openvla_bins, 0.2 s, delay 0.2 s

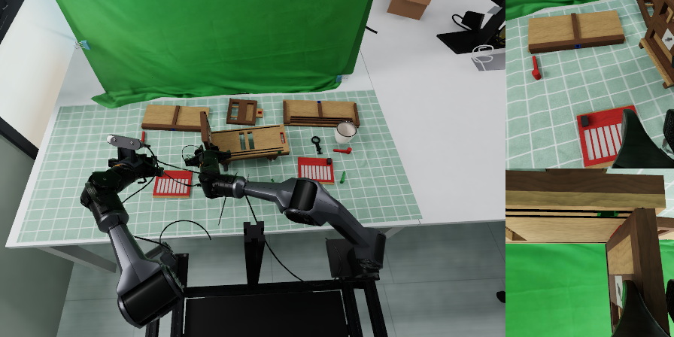R -154 -67 973, -19 -50 84, -98 20 -10, 25. L -296 -27 825, 14 -32 94, 98 18 -9, 25. Camera 951, 1 -48 -88

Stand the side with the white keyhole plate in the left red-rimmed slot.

125 128 128 128 127 127 65 128 128 128 128 128 128 66
